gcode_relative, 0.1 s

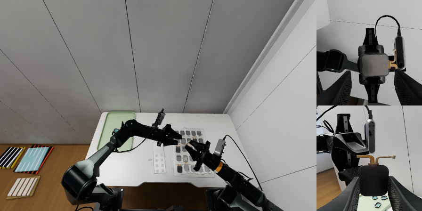R 176 -98 407, 59 79 16, 81 -56 -20, 33. L 196 -45 417, -13 -97 -23, 7 -24 97, 48. Camera -78 52 977, 65 0 -76, 1 -100 1

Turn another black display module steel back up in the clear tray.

T1 G91 G1 X0.0 Y0.0 Z0.0 A0.0 B0.0 C0.0 S22.6
T2 G91 G1 X0.0 Y0.0 Z0.0 A0.0 B0.0 C0.0 S47.8
